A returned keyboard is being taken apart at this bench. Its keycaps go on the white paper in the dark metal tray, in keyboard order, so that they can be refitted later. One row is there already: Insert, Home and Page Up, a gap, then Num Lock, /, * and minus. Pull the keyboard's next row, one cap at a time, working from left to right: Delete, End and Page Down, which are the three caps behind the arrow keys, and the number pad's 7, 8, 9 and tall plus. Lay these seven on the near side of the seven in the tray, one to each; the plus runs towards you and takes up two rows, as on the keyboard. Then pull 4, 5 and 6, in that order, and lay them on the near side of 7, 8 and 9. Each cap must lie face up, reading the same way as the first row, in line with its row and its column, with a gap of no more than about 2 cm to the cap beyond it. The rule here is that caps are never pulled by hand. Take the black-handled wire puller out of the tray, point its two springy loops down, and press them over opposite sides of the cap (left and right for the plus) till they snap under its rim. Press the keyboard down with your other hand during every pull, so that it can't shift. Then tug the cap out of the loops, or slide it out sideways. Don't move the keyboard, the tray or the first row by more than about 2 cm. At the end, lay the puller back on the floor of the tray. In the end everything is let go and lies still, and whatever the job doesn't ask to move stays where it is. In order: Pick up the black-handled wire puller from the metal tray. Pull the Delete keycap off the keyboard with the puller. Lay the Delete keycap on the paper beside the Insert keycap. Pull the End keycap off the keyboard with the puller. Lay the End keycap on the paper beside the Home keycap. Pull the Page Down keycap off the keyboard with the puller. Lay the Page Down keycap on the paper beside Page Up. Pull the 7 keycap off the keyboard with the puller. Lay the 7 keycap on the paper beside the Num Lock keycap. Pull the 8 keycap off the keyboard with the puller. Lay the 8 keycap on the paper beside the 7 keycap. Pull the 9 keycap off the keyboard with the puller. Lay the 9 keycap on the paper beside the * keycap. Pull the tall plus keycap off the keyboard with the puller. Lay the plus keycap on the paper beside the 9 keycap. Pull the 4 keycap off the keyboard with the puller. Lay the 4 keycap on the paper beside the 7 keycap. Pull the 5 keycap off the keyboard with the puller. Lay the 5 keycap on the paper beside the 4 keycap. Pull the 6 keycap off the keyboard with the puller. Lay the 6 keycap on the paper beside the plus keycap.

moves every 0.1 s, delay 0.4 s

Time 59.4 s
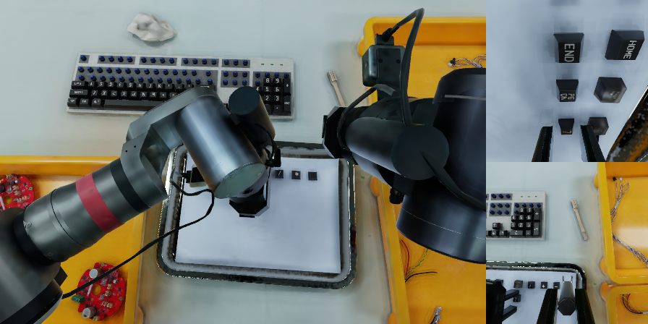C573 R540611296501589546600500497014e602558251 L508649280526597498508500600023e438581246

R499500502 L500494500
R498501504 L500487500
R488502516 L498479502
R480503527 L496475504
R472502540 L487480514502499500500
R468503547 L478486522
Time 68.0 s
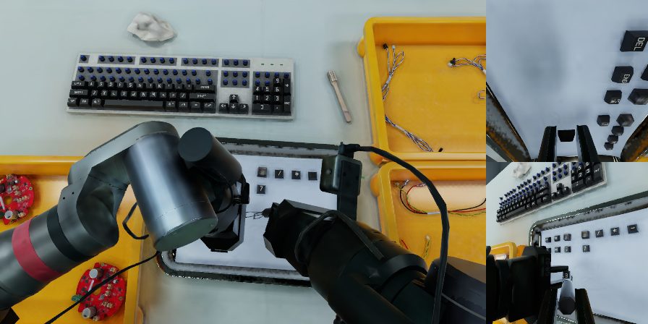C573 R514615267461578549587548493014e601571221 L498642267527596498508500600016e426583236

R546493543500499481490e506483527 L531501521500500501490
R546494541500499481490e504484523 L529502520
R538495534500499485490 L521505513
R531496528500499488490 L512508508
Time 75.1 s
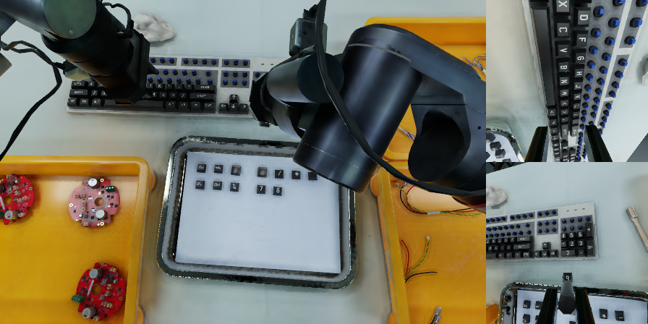C573 R513616303480585548596526494014e584573247 L459632323523597511505488599033e415564259

R497505453499501508490e510500446 L540498438496502499500e510523475
R497505462499501507490 L541498439496501498500
R499502481500500504490 L538498443496502498500
R501502491 L535498446496502498500
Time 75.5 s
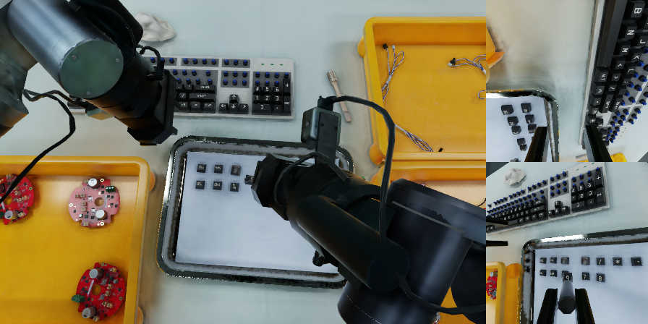C573 R510618276464579550589544494014e593577224 L473630301524597506506492600033e414569251

L530502455497502499500
L527507462497502499500
L519514475
L513519485
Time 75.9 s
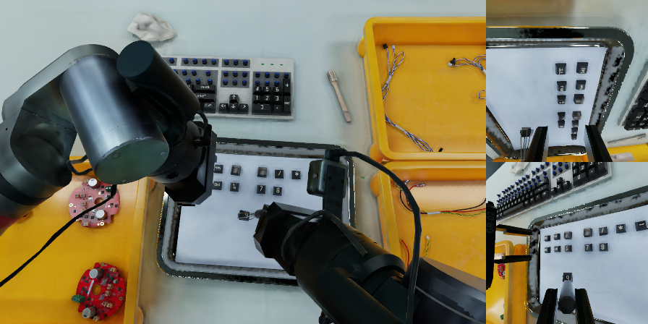C573 R510620266460577549587550493014e596576212 L488629280526596501507497600033e418576244

L507519494
L505516497
L501509499
L500503499
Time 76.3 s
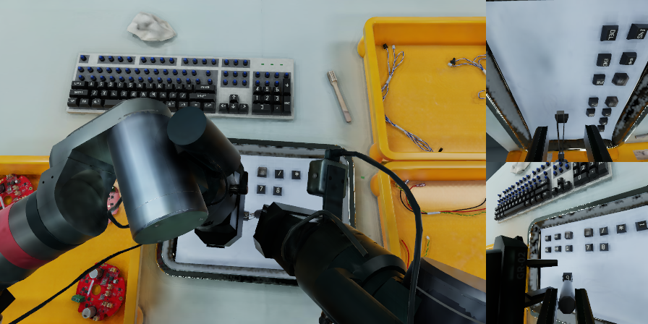C573 R509619266460577549586550493014e596576212 L498634267528596498509500600033e424581239

hold
hold
L500500500500500500466
L500500500500500500466
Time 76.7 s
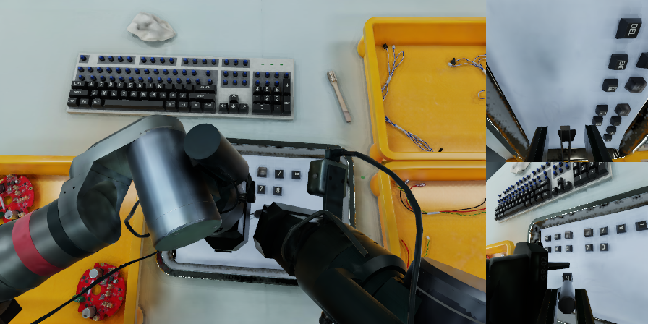C573 R510619266460577549586550493014e596576212 L500638266528596497509500600033e425582238

L500500500500500500480
L500500500500500500484
L500500500500500500484
L500500500500500500484
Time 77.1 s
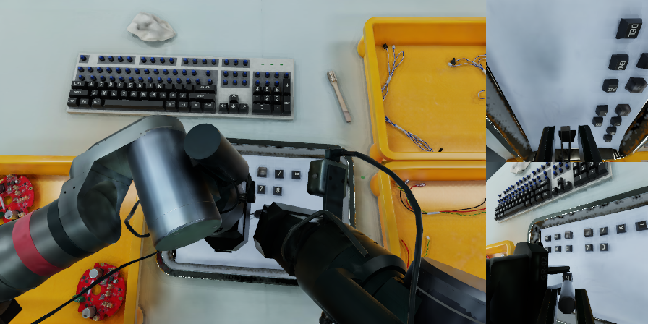C573 R510619266460577549586550493014e596576212 L500638266528596497509500600016e425582238

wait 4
R501498500 L498502500
R503495500 L497504500
R505491499 L494508500
R506487500 L491512500
R510490504500500499490 L496509501
R513492508500500498490 L498507501
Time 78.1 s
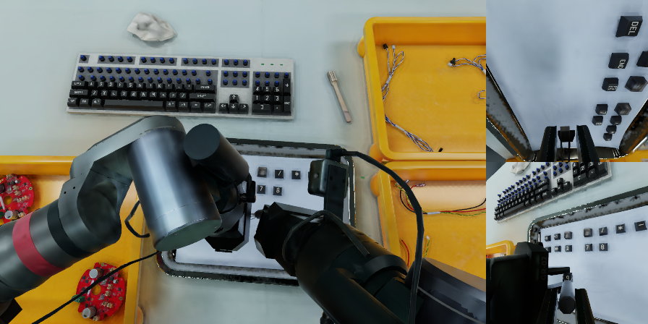C573 R510619266460577549587549493014e596576212 L500638266529596498509500600016e425582237

R524493520500500493490 L511503506
R534493530500499489490 L524501511
R544491535501499485490 L536499516501500501490
R550491533500499483490e516481526 L539500518
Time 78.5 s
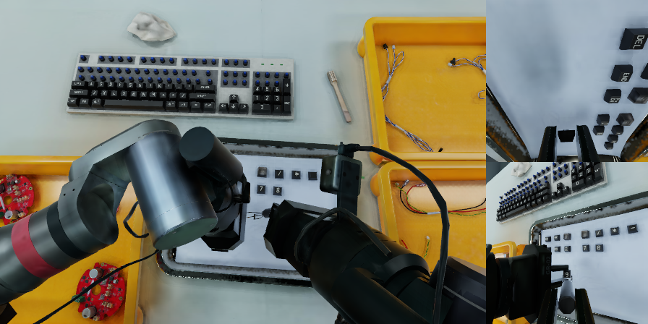C573 R514615267461578549587548493014e600573215 L498642267528596498509500600016e426582238

R552490534500498483490e516479523 L541499518
R553490535500499483490 L539500518
R549491534500500484490 L531504514
R543492532500499485490 L523507511
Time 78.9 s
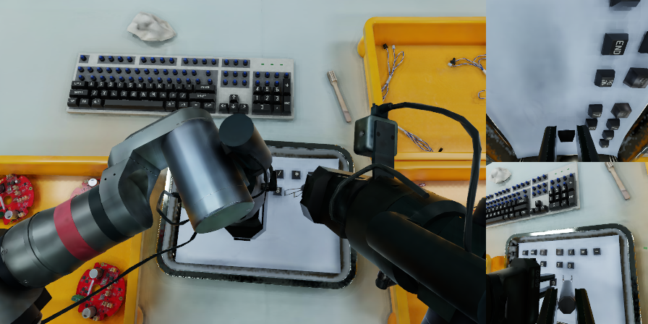C573 R532612279477585547596529494014e606566225 L511643273527596498509500600016e437582243

R531495523500500490490 L510510506e510492513
R520496515500501494490 L504510502e501493512
R509499507 L497511501
R503499504 L498508500
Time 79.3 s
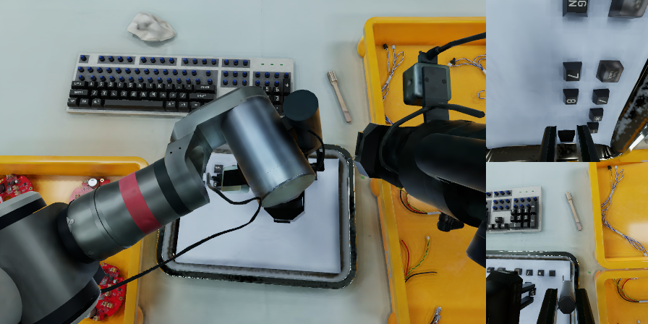C573 R552609292497589546600505497014e611558233 L524645279527596498508500600017e449580249

L499504500
Le500497505
Le500497505
L499501502
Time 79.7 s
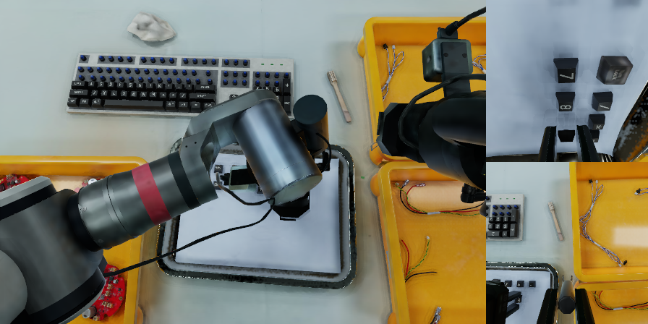C573 R557608296502589546600500496014e613554236 L525648279527596498509499600017e450579251

L499501501
hold
hold
hold
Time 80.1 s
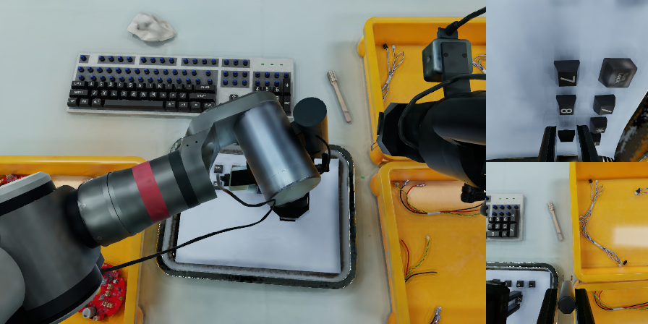C573 R557608296502589545600500496014e613554236 L525649279527596498509500600017e450578252

hold
R499500501 L500500500500500501514
R499500501 L500500500500500501506
R498501502 L500493500
R497501503 L500487500e495494510
R487503513 L499480502e492491514
R478505522 L496476504
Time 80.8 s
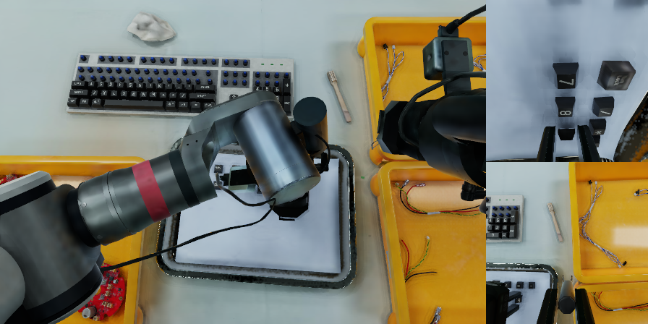C573 R557608296502589546600500496014e612555237 L525649279526597498509500600024e450578253

R467505535 L487480511
R461507542 L478486518501499500500
R457507547 L465493527503498501500
R456507548 L459496532503499501500
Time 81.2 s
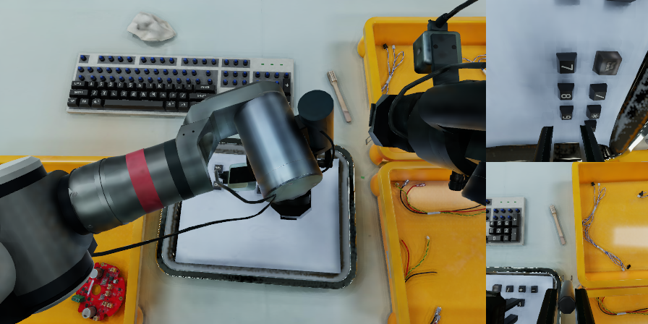C573 R552609301502589545600500496014e606558242 L524641279526597498509500600023e447576256

R458508546 L449498538503499501500
R461509542 L445497542503498501500
R470511532 L441497544503498502500
R477512524 L440496545503498502500
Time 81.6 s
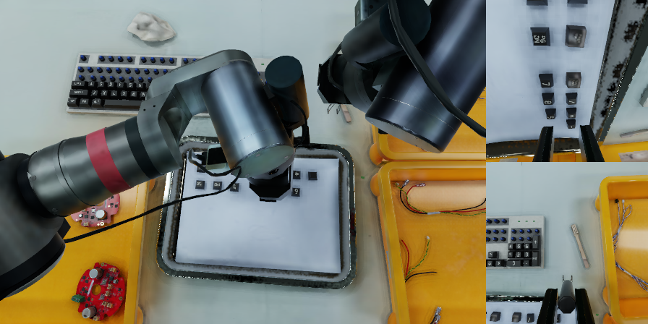C573 R536613320502589545600500496014e589563256 L511638289525597501508497600023e437573259

R488512512 L439496546504498501500
R495509504 L440495546504498501500e481489501
R499506500 L444497542503497501500e488491502
R499503499 L450498537502497501500
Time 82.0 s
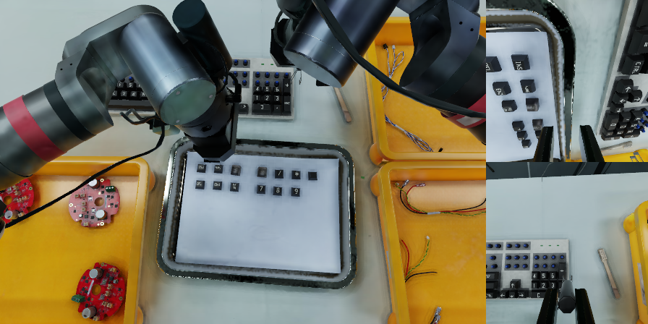C573 R524616333502589546600500496014e575563265 L491637304524597504508494600023e426568260

R499502499 L458502532502498501500
L465505528503498501500
L477511517
L486513511
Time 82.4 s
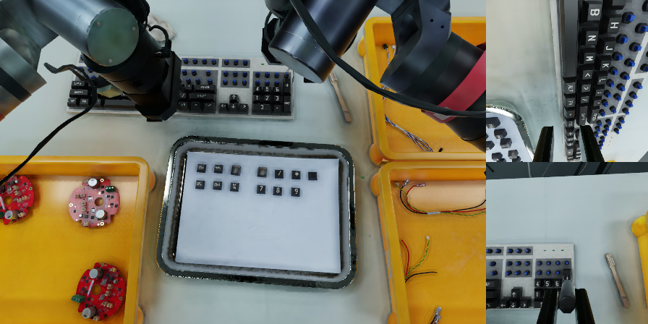C573 R521619336502589546600500496014e571564266 L464636323522597510506489599023e418563262

L497511505
L500508502
L502504500
hold
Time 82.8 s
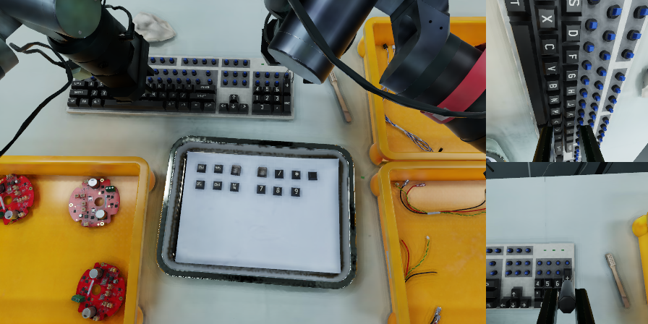C573 R521620336502589546600500496014e571564266 L453639331521597513504486599023e418561264

hold
hold
hold
R501502500 L501502500500500500523
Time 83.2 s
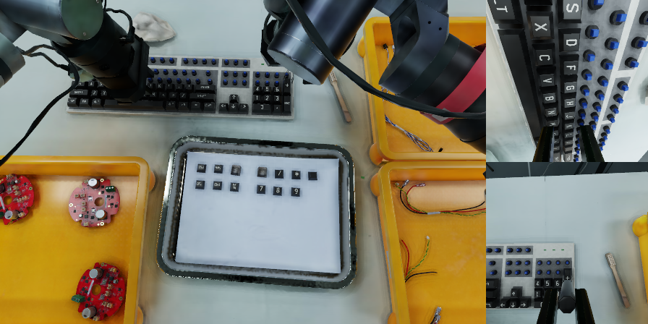C573 R521620335502589546600500496014e571564266 L453641332521597513504486599023e420561265

R501503500 L501503500500500500523
R501506500 L500504500500500500513
R500508500 L499504500
R500510500 L500504500
R500510500 L500503500
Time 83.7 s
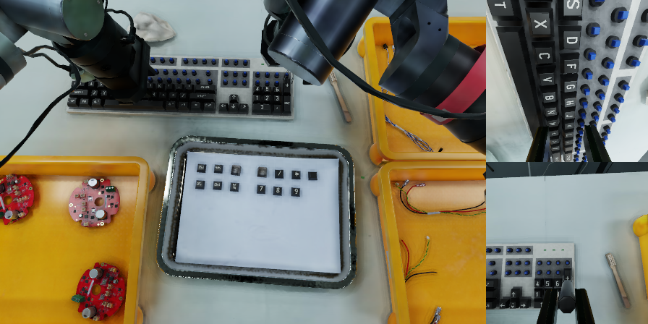C573 R521620335502589546600500496014e571564266 L453642332521597513504486599043e421561265

R500509500 L500503499
R501509499 L500503499
R501505499 L500503498
R500502499 L500503498
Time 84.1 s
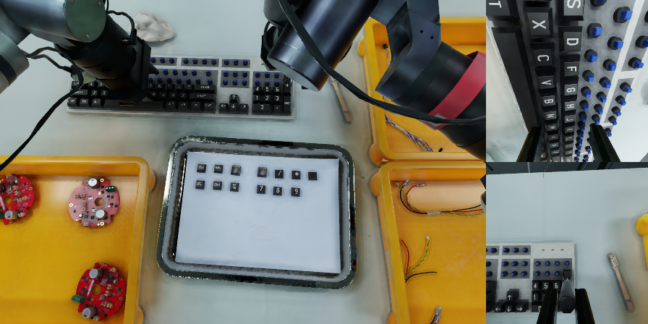C573 R521624336502589546600500496014e571565265 L453643332521597513504486599045e421561265

L499503498
L499503498
R501498500 L499503498
R501495500 L499503498
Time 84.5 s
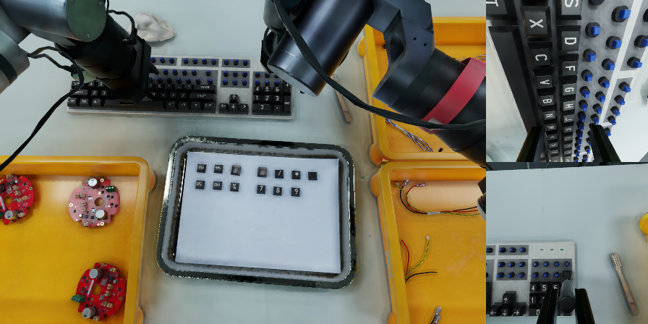C573 R521626336502589546600500496014e570565265 L453643333521597513504486599045e421561265

R500485500 L499503498
R499476501 L499503498
R498473498502500501490 L499503498
R498475493501500502490 L499503498
R496484478501500506490 L499495498
R495491465501501509490 L499487498
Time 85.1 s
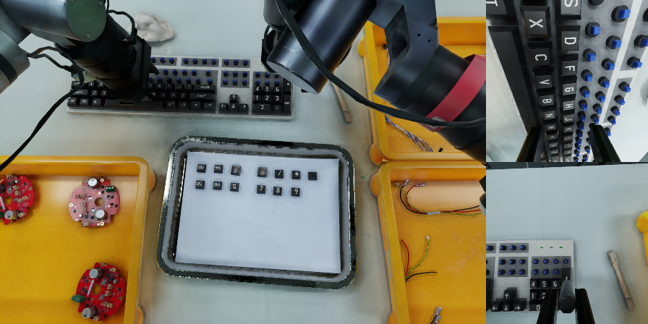C573 R522623335502589545600500496014e571565265 L453643333521597513504486599045e421561265

R493501450500500510490 L501477496
R491503443501501512490e520525458 L504472493
R490506434501501514490e520527448 L511480481499501499500
R488506431500501515490 L517490471498501499500
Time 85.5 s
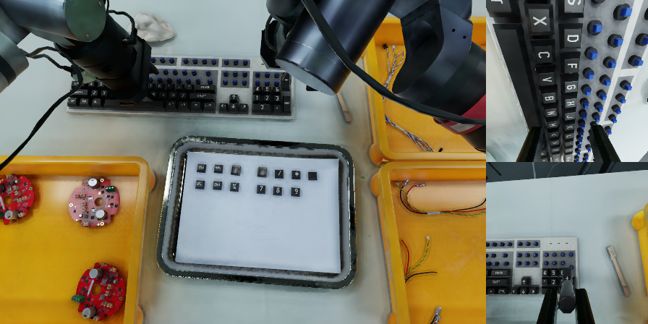C573 R520615326496589546600507495014e577567260 L453641332521597513504486599045e419561264

R489506430500501514490 L525497457497502500500
R489506431501501514490 L530498450497502499500
R490506437500500513490 L534498443496502499500
R492506443499500511490e512500439 L536498440496502499500e502521478
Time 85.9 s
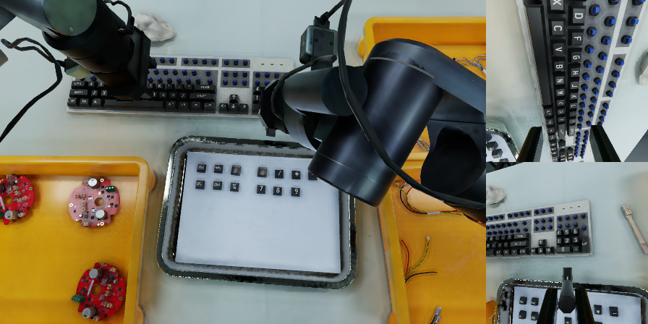C573 R516616304481586548597525494014e585574245 L458632327523597512504487599045e414560262

R494504457500501508490e507498449 L539498439496502498500e508523477
R495503466499501507490 L540497438496502498500
R497500484500500504490 L537497442496502499500
R500501495 L536498445496502498500
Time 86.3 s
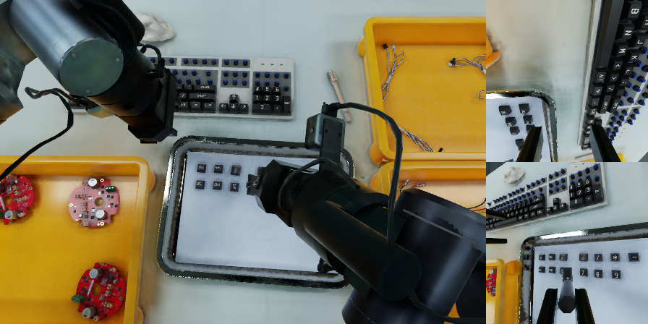C573 R511618275464579550589545494014e593577220 L473630302524597506506492600045e412566254

L530501455497502498500
L526504461498502499500
L518508474
L513511484498501500500
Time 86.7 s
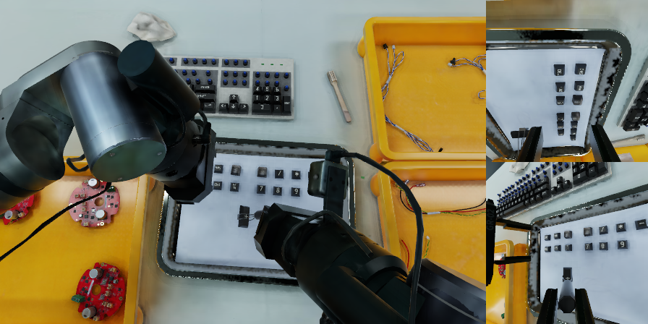C573 R510620266459577549586550493014e595576208 L487629281526597501507497600045e416573247

L506509494
L502505498
L500502500
hold
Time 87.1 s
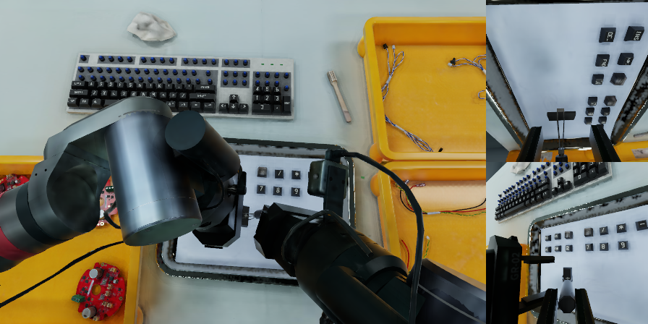C573 R510619266459577549586550493014e595576208 L497632267527596498509499600045e421578243

hold
hold
L500503500
L500504500
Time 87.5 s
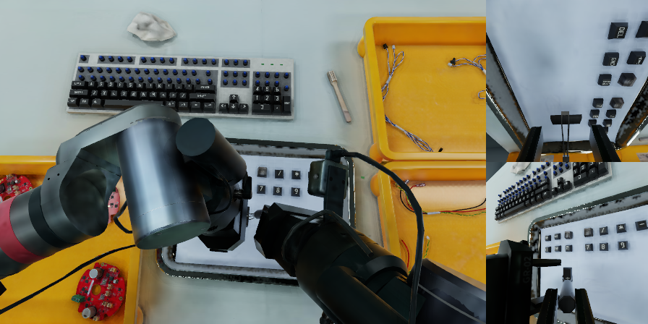C573 R510619266459577550586550493014e595576208 L498633266527596497509500600045e422579242

L501507500
L502511500
L502511499
L502510499
L502505500
hold
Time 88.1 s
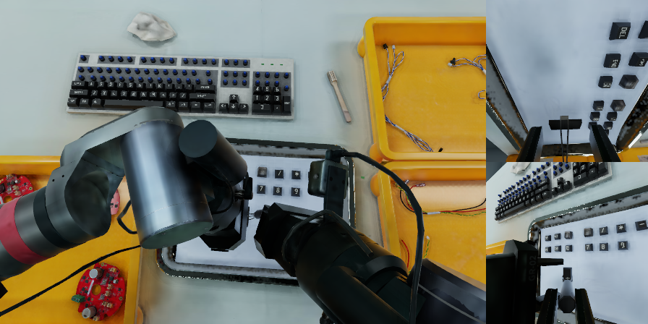C573 R510619266459577550586550493014e595576208 L499636267527596497509500600045e422579242

hold
hold
hold
L500500500500500500460
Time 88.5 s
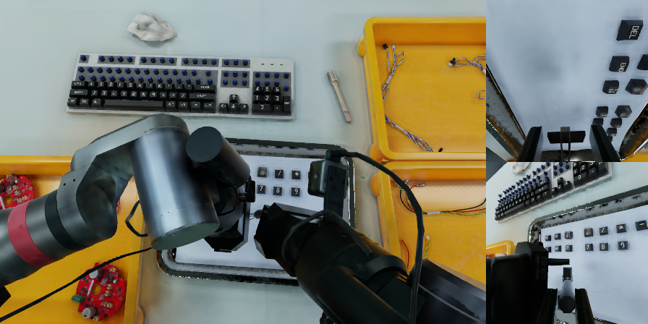C573 R510619266459577550586550493014e595576208 L499639266527596497509500600045e423580241

L500500500501500500460
L500500500501500500464
L500500500500500500464
L500500500500500500464
hold
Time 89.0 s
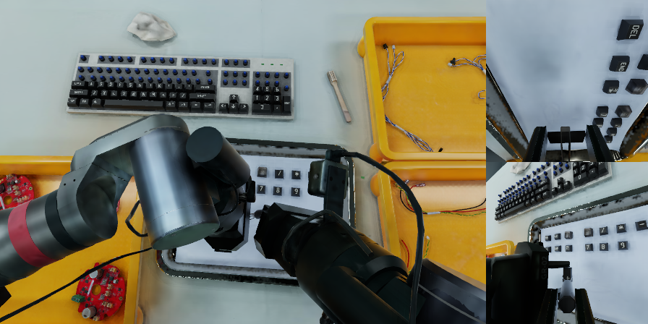C573 R510619266459577550586550493014e595576208 L499639266527596498509500600036e423580241

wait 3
R502497500 L498502500
R504494500 L497504500
R506490500 L494507500
R507487500 L492510500
R511490504500500498490 L497508501
R514492510500500497490 L500506501
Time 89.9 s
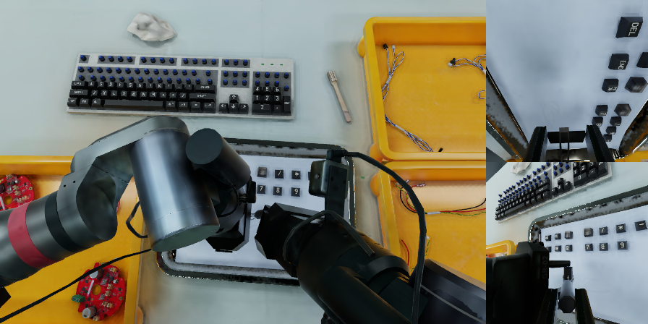C573 R510618266459577549586550493014e596576208 L500639267528596498509499600036e423580241

R525493522500500493490 L514503504
R535494531500499490490 L528501507
R546493533500499487490 L540500511
R554493531500499484490 L545500512
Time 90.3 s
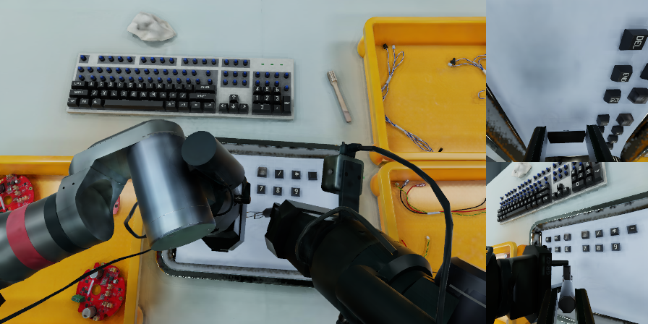C573 R514614267461578549587549493014e599573212 L498642267527596498508500600036e424580241

R557492528500498483490e522474516 L548499512500500501490
R559492526500499483490e521473511 L548499513
R557493527500500484490 L542501511
R553493530500499484490 L535504509
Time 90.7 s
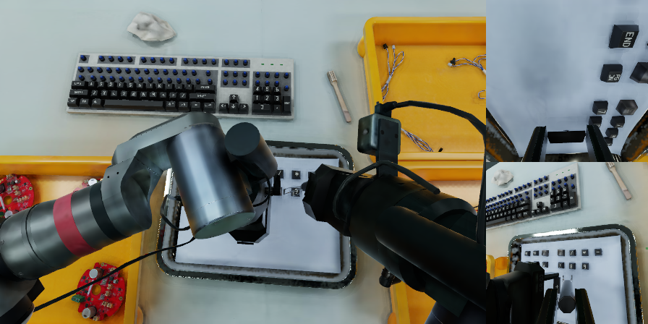C573 R532612279475585547595532494014e607566221 L513643271527596498508500600037e436581245

R542494526500499488490 L520508505
R533495520500500491490 L509510503e508492510
R519498511500500495490e502496502 L501511501e501493511
R508499505e499502500 L499509502
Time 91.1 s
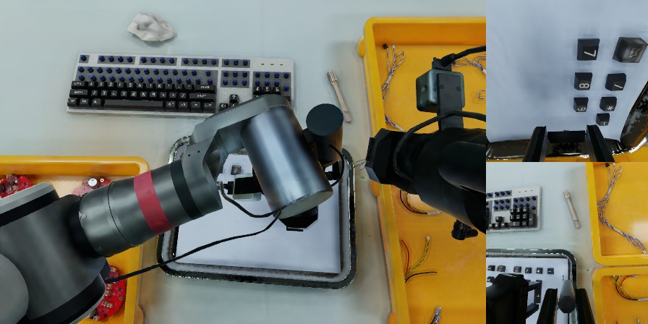C573 R553609289492588546599511496014e614556227 L528644275526596498508500600037e451579250

R502501500 L499506501
L500503500
Le500495507
Le500495507
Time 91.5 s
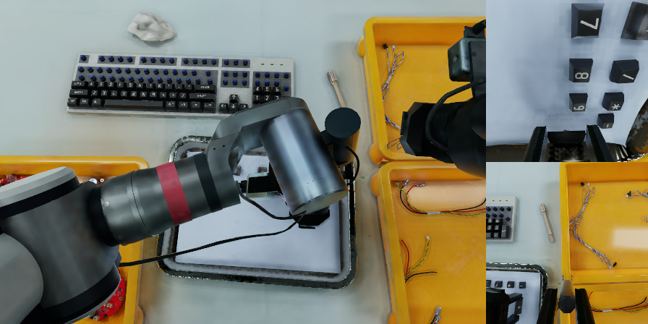C573 R564607296501588547600501497014e617550230 L532648276526596498508500600037e456577253

L499500502
hold
hold
hold
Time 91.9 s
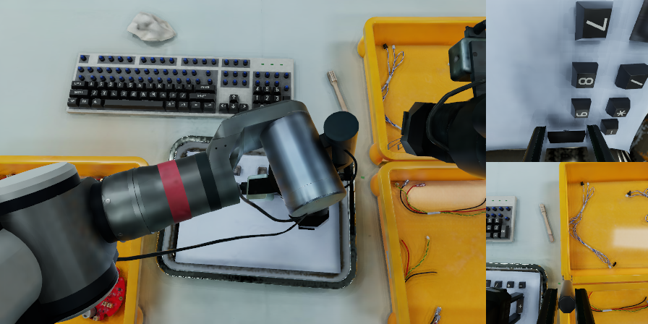C573 R564607296501588547600501497014e617550230 L532649276526596498508500600037e456576254

R501500501 L500500500500500501514
R500500502 L500500500500500501506
R498500503 L501493500500500500505
R496500503 L500487500e495493511
R485502509 L498480502e492490514
R474503516 L496476504
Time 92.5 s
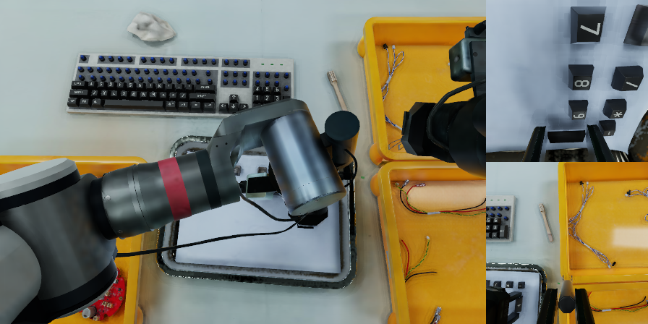C573 R564608296501589546600501497014e617551230 L532649276526597498508500600039e456576255

R460504525 L487480510
R453505531 L478486517502500500500
R444505536 L465494526503499501500
R441505538 L459497529
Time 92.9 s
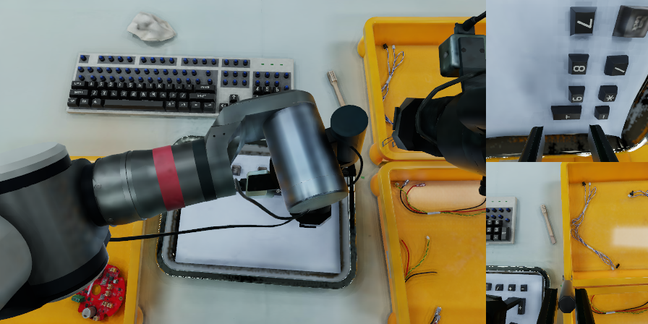C573 R559609299502589546600500496014e610556236 L532641276526597497508500600042e452573259

R439505538 L449498535502498501500
R441505539 L445497539503498501500
R445505536 L440497542503498502500
R450506532 L437497544503498502500
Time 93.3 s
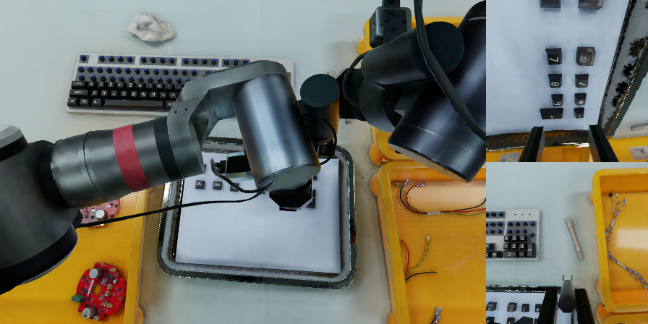C573 R537612313501589546600501496014e592565251 L519638285526597500509498600042e442570262

R461509525 L436497545503498501500
R470510519 L436497544503498501500e472490496
R484510511 L440497542503497501500e479492496
R493509505 L443498538503497501500
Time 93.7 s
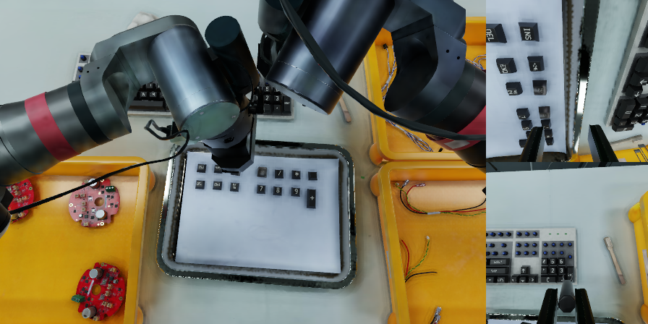C573 R514615328501589546600501496014e570566264 L495636302524597505508493599042e427566263

R499507502 L449500534503498501500
R499503500 L455502531502498501500
L467507525
L475510519501498500500
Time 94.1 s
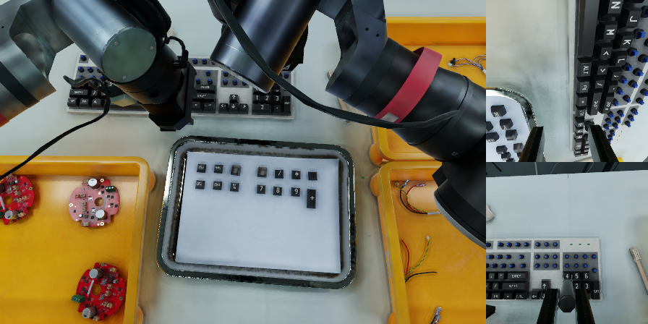C573 R507619333501589546600501496014e560565267 L472635317523597509506489599042e418562263

Re501495504 L488512509
Re501495505 L496512504
R501499502 L502508501
L501504500
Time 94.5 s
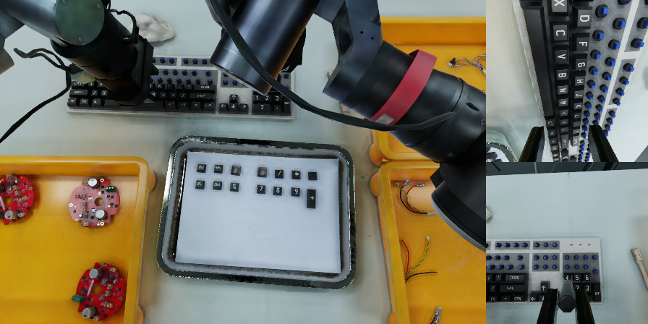C573 R506620333501589546600501496014e559565267 L454638330521597512505486599042e416559264

hold
hold
hold
hold
